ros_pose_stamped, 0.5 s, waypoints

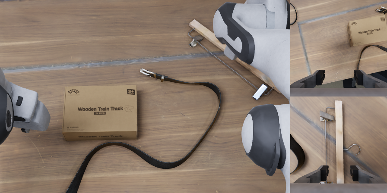R 741 -358 90, -1 0 -100, 64 -77 -1, 43. L 482 276 217, 0 0 -100, -23 -97 0, 58. Camera 41 2 1149, 47 -4 -88, -9 -100 0
right_pose: {position: {x: 0.7407, y: -0.3575, z: 0.0897}, orientation: {x: -0.940, y: -0.342, z: 0.004, w: 0.001}}
right_gripper: {position: 0.0426}
left_pose: {position: {x: 0.4821, y: 0.2761, z: 0.2165}, orientation: {x: 0.993, y: -0.117, z: -0.002, w: 0.001}}
left_gripper: {position: 0.0584}

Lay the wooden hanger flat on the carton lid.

right_pose: {position: {x: 0.7419, y: -0.3591, z: 0.0533}, orientation: {x: -0.939, y: -0.345, z: 0.003, w: 0.001}}
right_gripper: {position: 0.0462}
left_pose: {position: {x: 0.4840, y: 0.2760, z: 0.2142}, orientation: {x: 0.993, y: -0.116, z: -0.003, w: 0.002}}
left_gripper: {position: 0.0601}
